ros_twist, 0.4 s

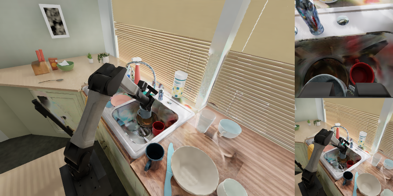R 491 159 22, 68 -12 -73, -13 -99 3, 7. Camera 47 -316 611, 53 60 -59, 77 -64 5

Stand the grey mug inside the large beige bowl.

twist: {linear: {x: -0.060, y: -0.105, z: 0.126}, angular: {x: 0.03, y: 0.00, z: -0.14}}
gripper: {position: 0.000}
